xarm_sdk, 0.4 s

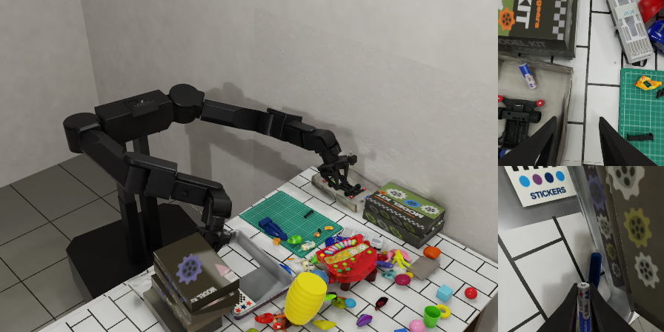R 715 -50 53, 30 -42 -85, -25 -90 36, 12. L 703 500 104, 49 11 -87, 23 -97 1, 43. Base. Camera 1783 -621 1225, -68 46 -56, 56 83 0
right.set_servo_cartesian([715.2, -50.2, 53.4, 157.4, -22.2, -6.6])
right.set_gripper_position(102)
left.set_servo_cartesian([703.3, 500.4, 103.7, 179.6, -30.0, 13.6])
left.set_gripper_position(369)
base.move(0.0, 0.0, 0.0)

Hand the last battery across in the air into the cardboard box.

right.set_servo_cartesian([714.5, -49.4, 60.6, 157.4, -22.3, -6.7])
right.set_gripper_position(55)
left.set_servo_cartesian([706.5, 493.2, 103.3, 179.0, -29.9, 13.1])
left.set_gripper_position(371)
